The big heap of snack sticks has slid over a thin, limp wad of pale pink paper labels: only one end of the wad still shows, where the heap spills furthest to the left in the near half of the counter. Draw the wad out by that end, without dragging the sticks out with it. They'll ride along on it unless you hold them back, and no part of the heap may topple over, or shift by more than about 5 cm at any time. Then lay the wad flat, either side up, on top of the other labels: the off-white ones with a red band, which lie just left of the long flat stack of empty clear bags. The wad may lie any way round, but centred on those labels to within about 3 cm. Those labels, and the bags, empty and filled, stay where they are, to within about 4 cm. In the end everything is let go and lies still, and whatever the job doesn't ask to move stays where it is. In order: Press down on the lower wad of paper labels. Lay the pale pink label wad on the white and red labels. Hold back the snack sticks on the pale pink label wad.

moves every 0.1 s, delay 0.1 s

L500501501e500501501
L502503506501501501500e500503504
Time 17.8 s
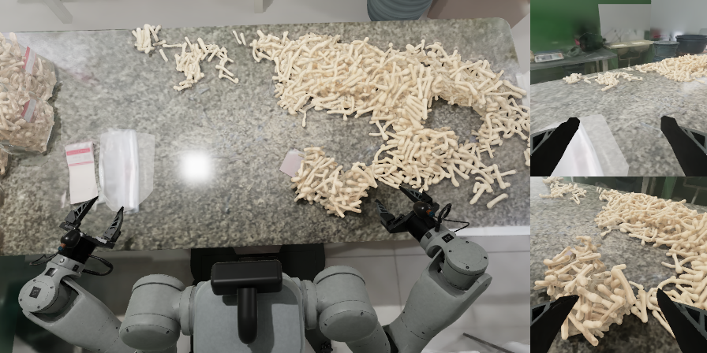C576 R586717287467560573591499542082e576719180 L388714282534526590593503464083e422728176

L504506512502502501500e499506508
L507509519503503502500e499508512
L510511526504504503500e499511517
L515512532506506504500e498513521
L521512538507507505500e498514525
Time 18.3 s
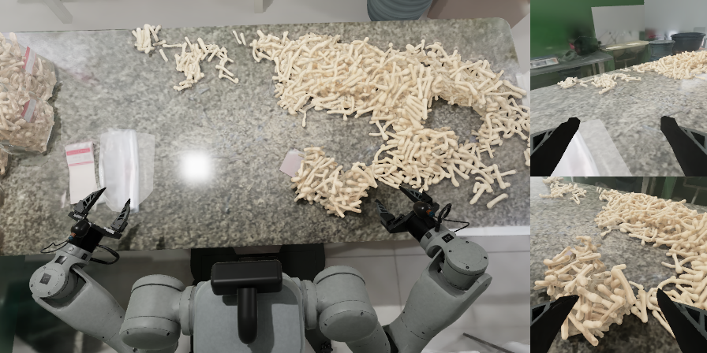C576 R586717287467560573591499542082e576719180 L392719291537524590591509460083e421731181

L527512543507508505500e498514529
L534510547508510507500e497514533
L541507551510512509500e497513537
L550503553511513510500e497512540
L558500554512515511500e498510543
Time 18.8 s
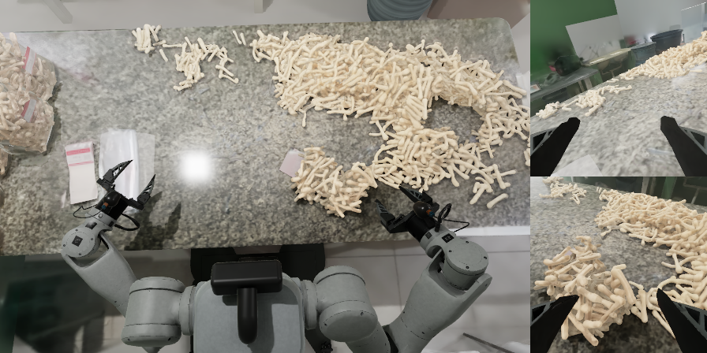C576 R586717287467560573591499542082e576719180 L408725313549518585580528448083e420737197

L566496552513517513500e498508545
L573492549515518515500e498505547
L580488544517519517500e498502547
L584487537518520519500e498499548
L587486529519521520500e498496548
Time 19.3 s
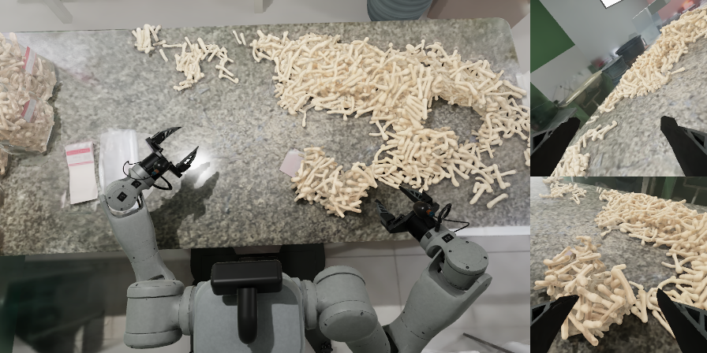C576 R586717287467560573591499542082e576719180 L445724337570514570549562439083e419740219

L588487520520522521500e499493548
L586491512521523522500e499490547
L582495504521524523500e498487546
L576501497521524524500e498484544
L568506492521524524500e498482541
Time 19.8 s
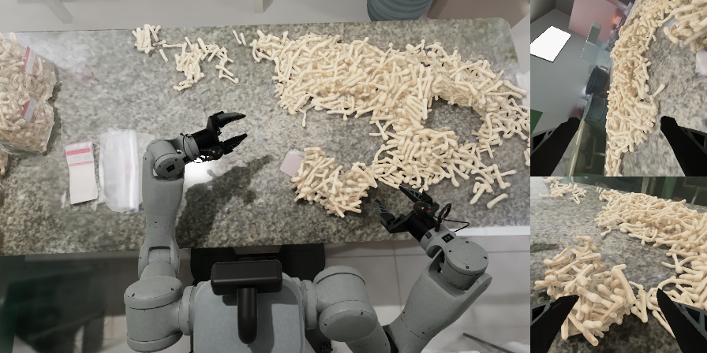C576 R586717287467560573591499542082e576719180 L488722342586525545496591458083e419736241

L559513488520523524500e499480538
L549519486520523525500e499479535
L538524485519522525500e499478532
L527527487517521524500e498478529
L517529489515519523500e499478526
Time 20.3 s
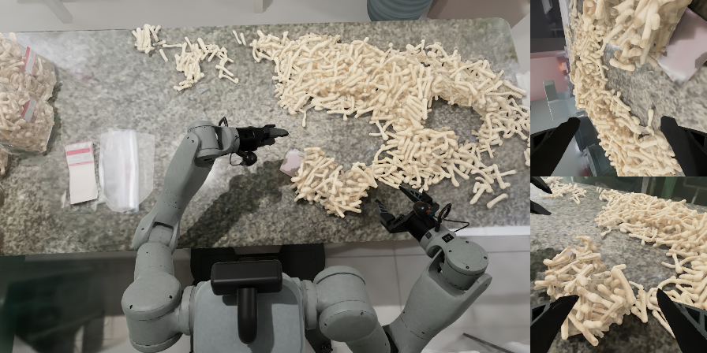C576 R586717287467560573591499542082e576719180 L513733335583551522447585503083e418727258

L508528492513517521500e499479523
L501527494511516520500e499481520
L495524497509513518500e499482517
L493520499508511515500e499485513
L492516501507509513500e499488510
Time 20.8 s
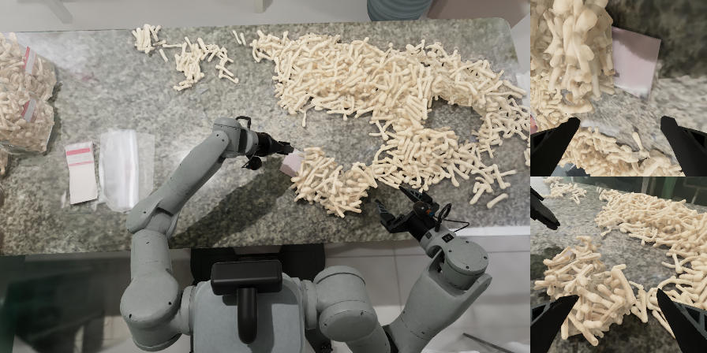C576 R586717287467560573591499542082e576719180 L515747331566574513427558536083e418718268

L493511501504506509500e500491508
L496505501502503505500e500494505
L498502501e500497502
hold
hold
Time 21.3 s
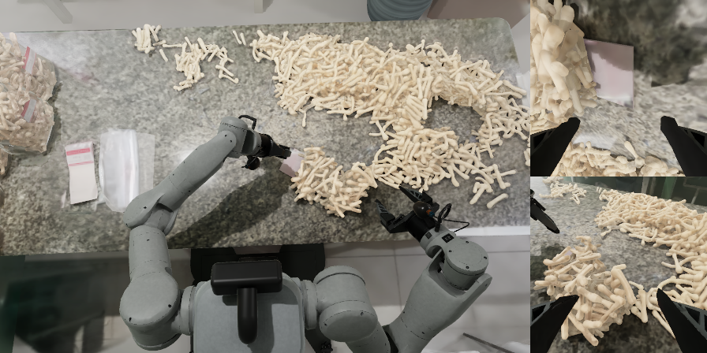C576 R586717287467560573591499542082e576719180 L513751331558580513424548544083e418714271

hold
hold
R496502504499499499493 L501505500501500500460
R493504509498498499493 L503510499500500500460
R490504511497497498500 L505513496499500500460e496494503
R490504511497497498500e517482497 L506513496499500500477e494490505
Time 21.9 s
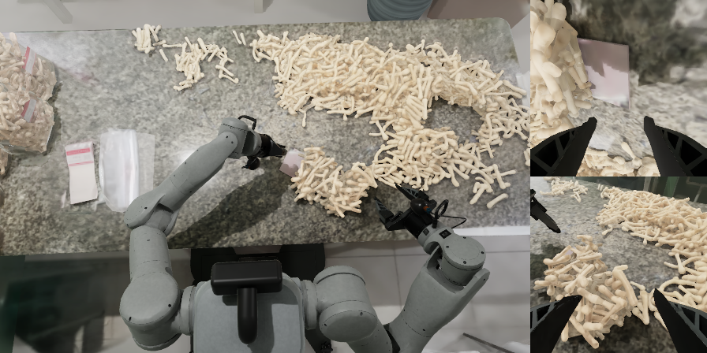C576 R584718289466562571590499544076e578718181 L514754331558580513424547545044e418715270

R490504511498496498500e517479495 L502513500501500501490
R491508508496496498500 L503512500
R490507510497497499500 L505512497e496492504
R491506511497497499500 L506513495e495489506
R494503506e511488501 L500507500
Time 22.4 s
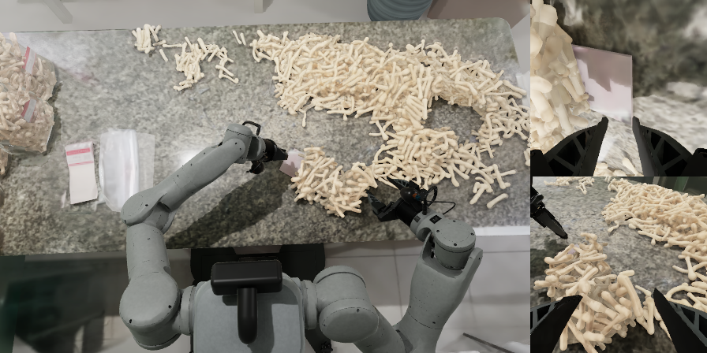C576 R580720295464566566587499549076e585712183 L516760329558580513424547545029e416712272

R495502507498499499500e511486501 L500504501
R494505508497498498500 L501504500e496490505
R490505510497497498500 L502505498e496487507
R490506510497497498500 L500504500
R490505510498497498500 L501504500
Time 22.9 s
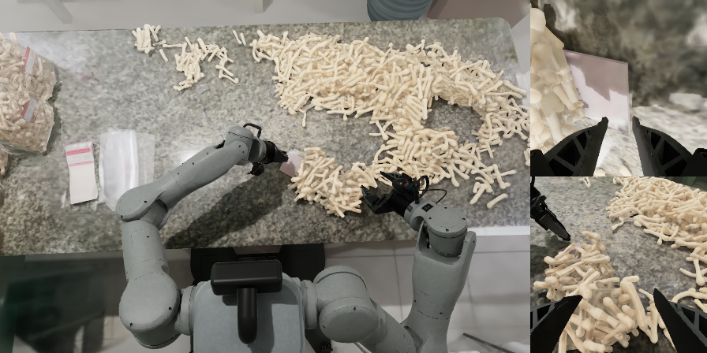C576 R576722299464570562585498552076e591707186 L516763329557581513424547545029e415708274

R491505511498497499500 L502505499
R491504511497497499500e514486512 L503505499e499491505
R491504511497497498500e515483512 L503506498e499489506
R495505505498498498500 L500502500
R494504505498498499500 L500501501
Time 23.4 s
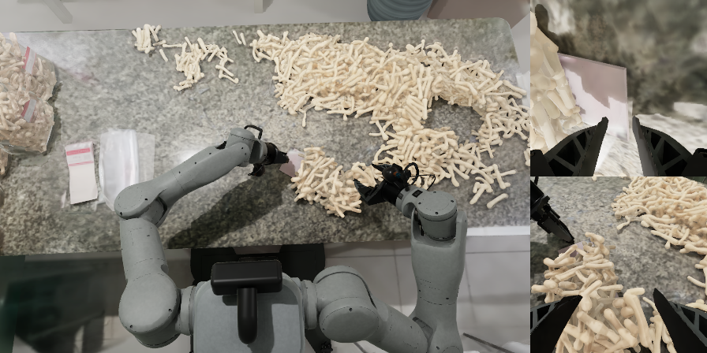C576 R572724305463573557583498556076e598702193 L517766329557581513424547545029e415705275

R492504507497498499500 L501501500
R489504509497497499500 L501502500
R489504510497497499500e512483514 L501502499e499492504
R490504510497497498500e513480515 L501502499e499490505
R491506508497497497500 L500501501
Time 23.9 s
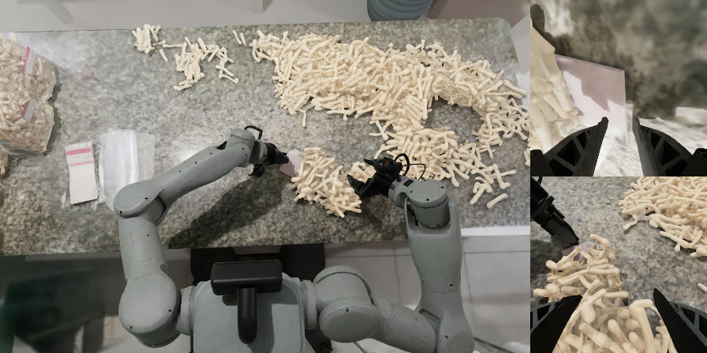C576 R567725309462576552580499560076e602698199 L517767329557581513424547545029e414704276

R490506508497497498500 L501501501
R489504509497497499500 L501502500
R494502506
R494502506497497498500e508480513 L502500499500500499471
R491503507496496497500e510473519 L502500499500500499471e500493503
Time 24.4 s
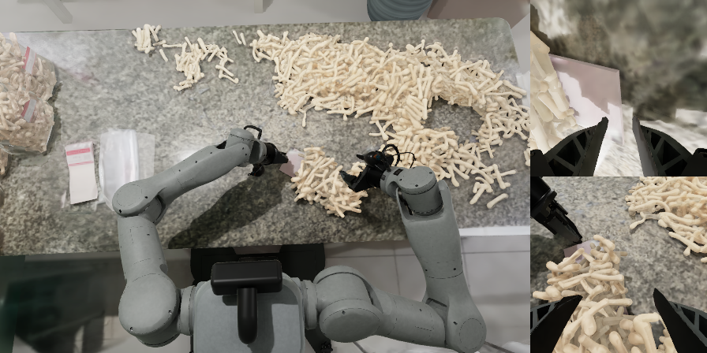C576 R562727312461579547577500564076e606692207 L517767329557581514424547545022e414702277

R490504507495495496500 L501500499499500500485e500492504
R490504507495495497500
R489505508495495496500
R494503506497497498500
R494502504497496498500
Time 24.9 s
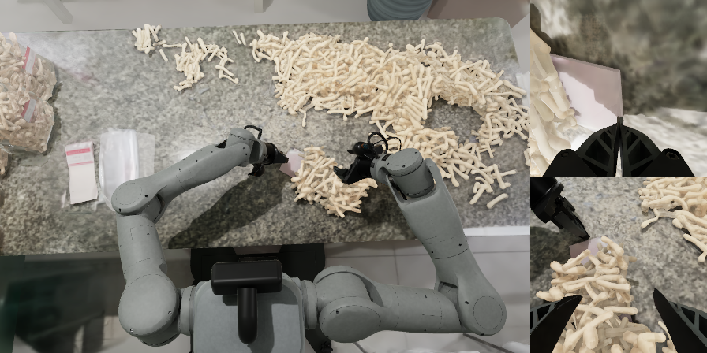C576 R557729316462585537571501570076e610680218 L517767329557581513424547544000e414701277

R490502505495495497500
R487502506494494496500
R489503507495495496500 Le499493503
R491503506496496497500 Le499493503
R490504505495495497500
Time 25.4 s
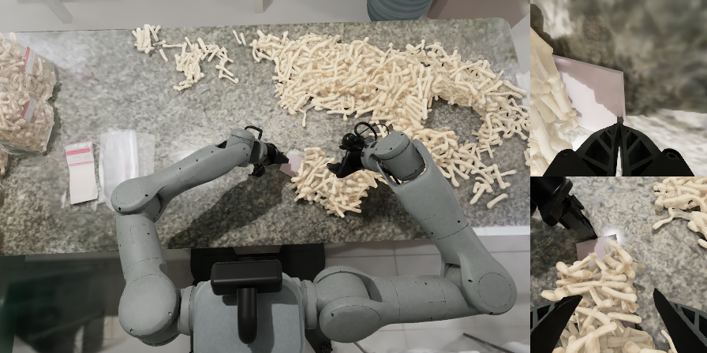C576 R551729319464589527565504576076e610670230 L517768329558581513424547544000e414700278

R488504505494495497500
R487503505494494496500
R488503505495494496500
R489503505495495497500
R489504504495495497500
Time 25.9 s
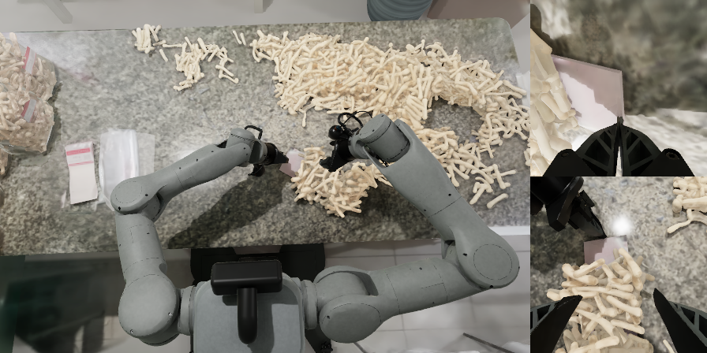C576 R545730322467593515557507582076e605660243 L517768329557581513424547545000e414699278

R489504505495495497500
R488503505494494496500
R487503505494494496500e477474527
R491503504496496497500e480476520 Le499494502
R495504505496496496500 Le499494502
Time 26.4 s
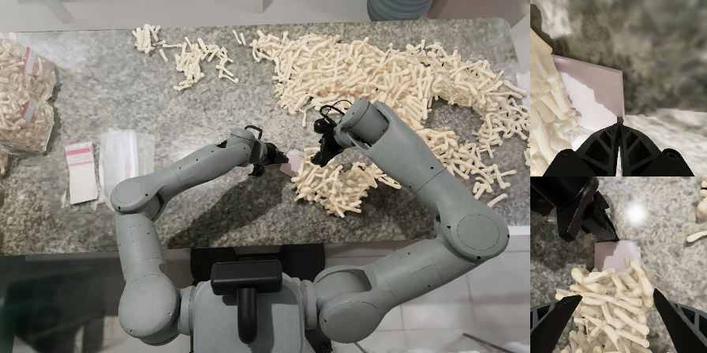C576 R538732323471596502549513586076e597651256 L517768329558581513424547544000e414699278

R492506505495495496500
R488507504494494496500
R489508503494494496500e470485524
R494505503496496497500e478486515
R498507502497498497500
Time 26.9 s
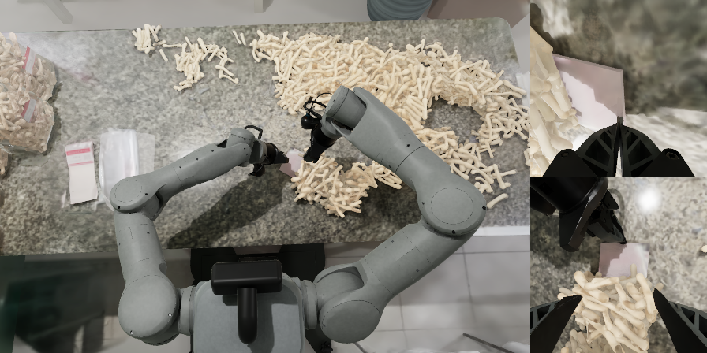C576 R533735325478597490541519589076e585644267 L517767329557581513424547545000e414698279

R496510501498498498500
R493514499497496498500
R493514500497496498500
R493513500497497498500e481498513
R493513500497497498500e481498513
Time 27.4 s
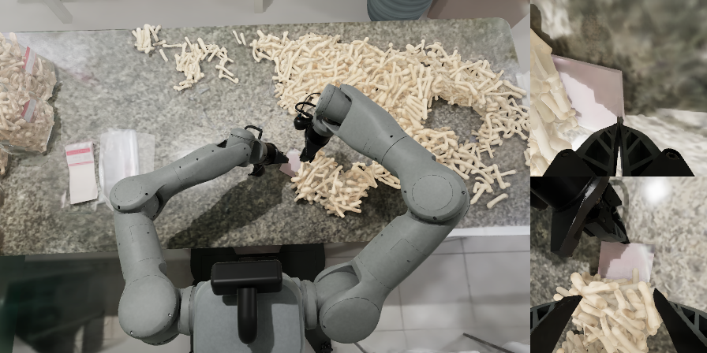C576 R530740325481597485537521590076e579644272 L517768329557581513424547545000e414698279

R496514501497497497500
R495513500497497498500
R496514499498498499500
R497515498
R497515497499499499500
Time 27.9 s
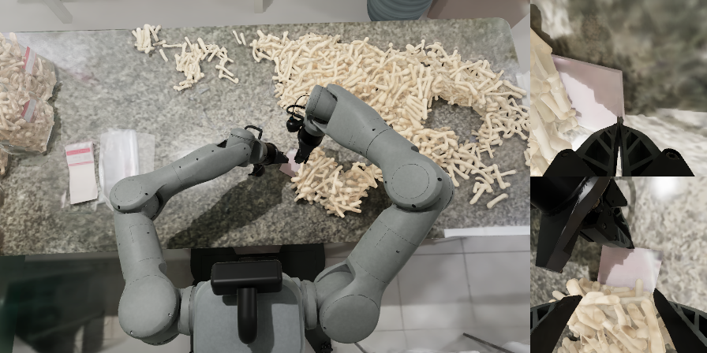C576 R527746325484597481534524591076e572645278 L517768329557581513424547544000e414697279

R496514497e490503507
R496514498498499499500e490503507
R500514498
R499513498
R498511498499499500500 Le499495502
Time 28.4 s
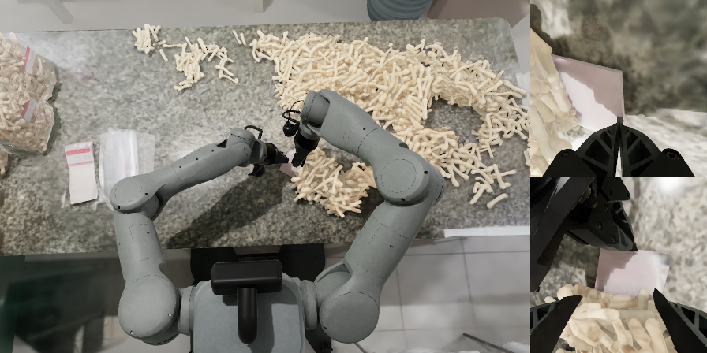C576 R526753324486597478533525591076e569647280 L517768329557581513424547544000e414697279

R497508499 Le499495502
R499508499
R500508498
R500507498
R500506497e497499501
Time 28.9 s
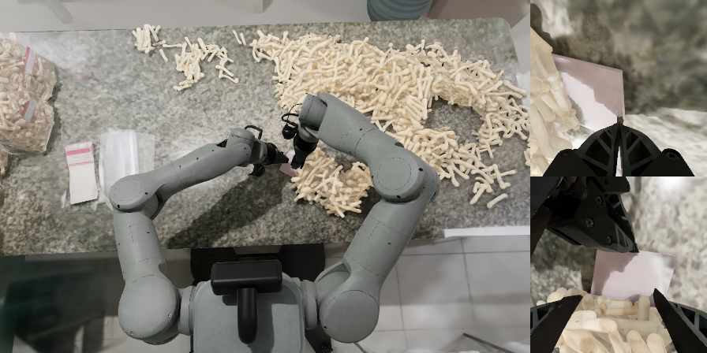C576 R526757324486596477532526591076e569650282 L517767329558581513424547544000e414696279

R499506497e496499501
R502506498
R501504499
R501505498
R500505498
